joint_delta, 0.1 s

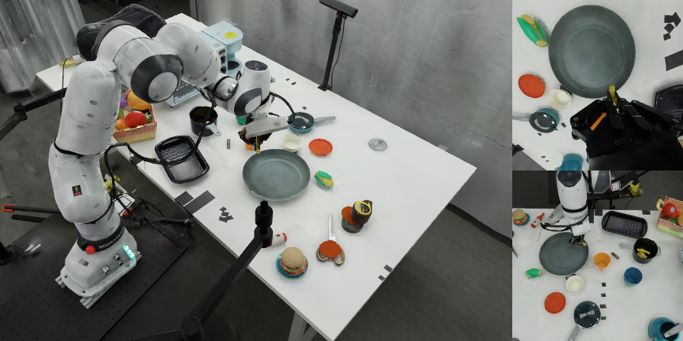R joints -29 26 16 -119 -11 145 -59, 577 -129 115, 1 1 -100, -81 58 0, 11. Camera -273 -717 1110, 56 39 -74, 57 -82 0

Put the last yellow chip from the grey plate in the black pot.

R538482509494498482557489
